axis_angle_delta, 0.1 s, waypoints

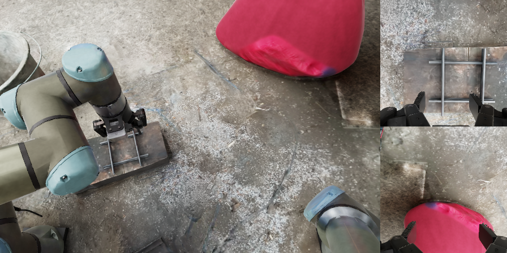R 378 -530 432, 48 1 -88, -4 100 0, 88. L 336 198 169, -4 2 -100, -31 95 3, 65. Camera 80 3 771, 42 0 -91, 0 -100 0

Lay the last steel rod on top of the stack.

right gripper: 8.8
left position: -1.9 -0.2 7.1; rotation: -0.51 -0.33 -0.79 0.6; gripper: 8.8
